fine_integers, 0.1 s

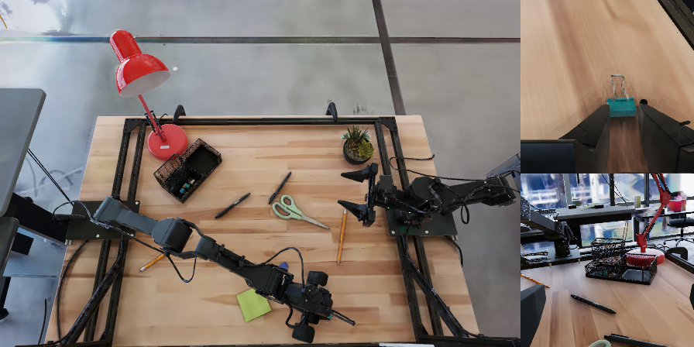R 30 -220 192, 24 97 1, 97 -24 -7, 80. L -283 -177 11, -31 -72 -62, -94 34 8, 14. Camera -305 23 1026, 42 -2 -91, -2 -100 1
2986,-22039,19213,-14004,-10267,-13388,7980,-28278,-17725,1101,13507,-18604,5674,1403

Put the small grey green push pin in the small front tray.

2986,-22043,19230,-13991,-10250,-13392,7980,-28166,-17525,1667,13507,-18604,5674,0
